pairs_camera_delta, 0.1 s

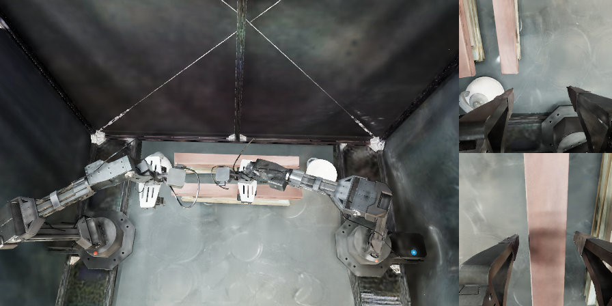R 42 133 1194, -24 40 88, 3 -91 42, 62. L -203 119 1015, 25 40 88, -3 91 -40, 62. Camera 1251, 0 -41 -91

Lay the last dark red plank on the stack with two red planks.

R: position x=+10 y=-13 z=-36 rotation rx=+0.3 ry=-0.4 rz=+0.3 grip=+1 | L: position x=+0 y=+0 z=+0 grip=+1
